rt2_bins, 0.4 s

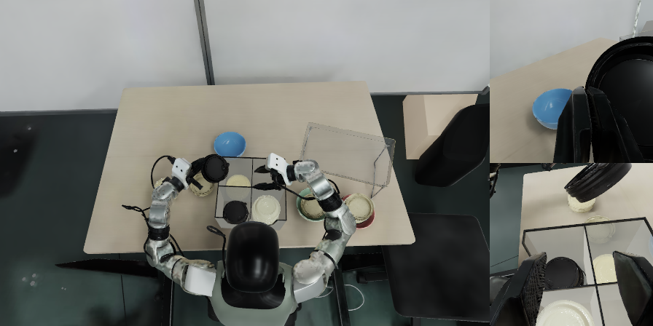R 303 -1 246, 4 89 -45, 100 -7 -6, 52. L 365 176 246, 80 -59 -6, -59 -80 -5, 2. Camera -122 11 1078, 50 3 -86, 5 -100 -1

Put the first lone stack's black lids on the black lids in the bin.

0 135 137 141 163 171 115 80 121 110 141 113 98 126 255
